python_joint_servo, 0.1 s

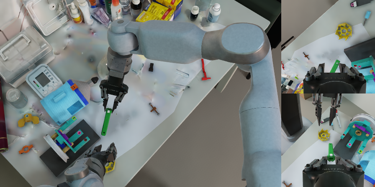R joints 24 56 -84 71 34 22 -68, 480 -100 159, -27 46 -84, 73 67 13, 22. L joints -42 -62 108 -127 40 11 35, 381 -26 163, 37 -41 -83, 46 86 -22, 41. Camera 126 24 1280, 28 -21 -94, -59 -81 0
right.servo_j([0.420, 0.982, -1.460, 1.244, 0.591, 0.379, -1.188])
right.gripper.move(0.022)
left.servo_j([-0.728, -1.087, 1.877, -2.209, 0.702, 0.186, 0.604])
left.gripper.move(0.041)

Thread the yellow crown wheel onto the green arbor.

right.gripper.move(0.000)
left.servo_j([-0.690, -0.952, 1.830, -2.221, 0.534, 0.130, 0.560])
left.gripper.move(0.050)
